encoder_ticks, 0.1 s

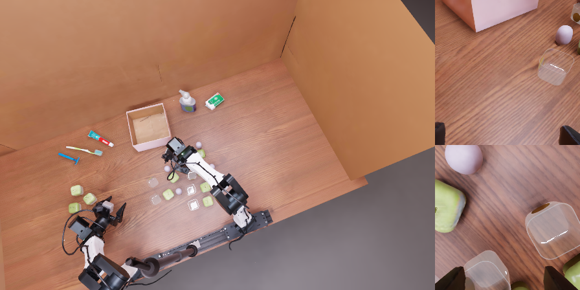R joints 24 109 80 -50 -5 -26, 362 -84 98, 16 15 -98, 75 -66 2, 47. L joints 30 85 30 -6 61 57, 301 250 112, 64 -65 -42, -71 -70 1, 69. Camera 3 -113 1429, 28 -11 -95, -37 -93 0
2316,3283,2962,1479,1995,1757,47,2385,3014,2391,1979,2741,2694,69

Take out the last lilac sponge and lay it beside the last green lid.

2260,3167,2855,1519,1978,1767,52,2385,3014,2391,1979,2741,2694,70
